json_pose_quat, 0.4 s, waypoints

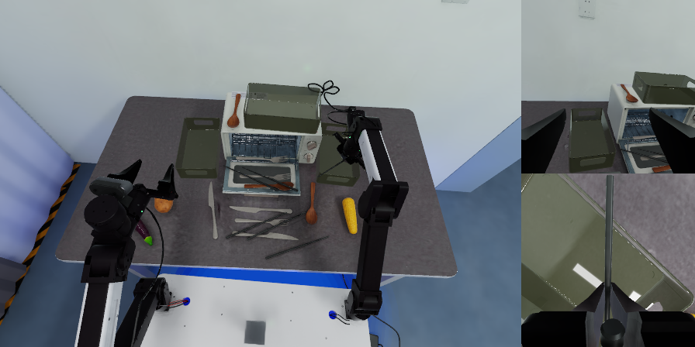R 509 -310 87, 18 -7 -98, -80 -59 -11, 5. L 269 275 359, 98 -18 -8, -17 -98 12, 88. Camera -90 8 939, 52 0 -85, 4 -100 2
{"right": {"position": [0.509, -0.310, 0.087], "rotation": [0.012, -0.886, 0.452, -0.097], "gripper": 0.005}, "left": {"position": [0.269, 0.275, 0.359], "rotation": [0.100, 0.733, -0.021, 0.672], "gripper": 0.088}}

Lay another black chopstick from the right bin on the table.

{"right": {"position": [0.498, -0.314, 0.140], "rotation": [0.011, -0.886, 0.452, -0.102], "gripper": 0.000}}
